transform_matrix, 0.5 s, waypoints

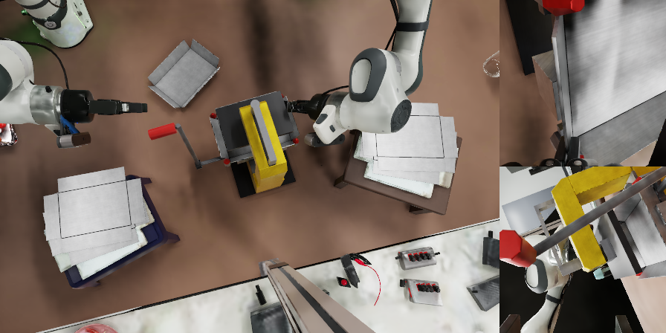R 525 -223 350, 20 97 -15, -40 -6 -92, 70. L 532 149 182, -50 -49 -72, 6 -84 54, 3. Camera 872 -43 1078, -20 5 -98, 23 97 0
right matrix: 0.897 -0.397 0.195 0.525 -0.238 -0.061 0.969 -0.223 -0.373 -0.916 -0.150 0.350; gripper: 0.070
left matrix: 0.866 0.056 -0.497 0.532 -0.227 -0.841 -0.491 0.149 -0.445 0.538 -0.716 0.182; gripper: 0.003

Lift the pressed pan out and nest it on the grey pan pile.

right matrix: 0.980 -0.007 0.197 0.396 -0.197 -0.001 0.980 -0.301 -0.007 -1.000 -0.003 0.232
left matrix: 0.803 0.122 -0.584 0.524 -0.245 -0.826 -0.508 0.151 -0.544 0.551 -0.633 0.227; gripper: 0.000
